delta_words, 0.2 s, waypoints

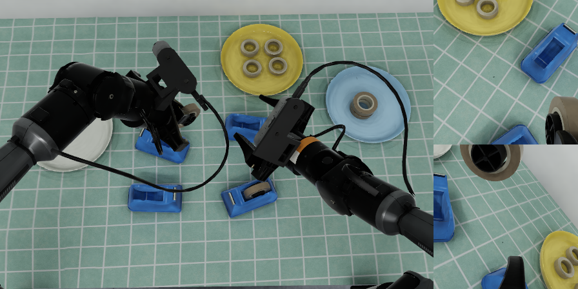R 84 685 304, -55 45 71, 53 -47 71, 72. L -45 659 305, 44 84 32, 57 1 -82, 11. Camera 858, 3 93 36, 100 -3 0

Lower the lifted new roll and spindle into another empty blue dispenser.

R right 35 down 13 away 12 tipnear 4 cw 3 tipright 8 open 1 L right 18 down 2 away 9 tipaway 1 cw 6 tipright 1 close 11
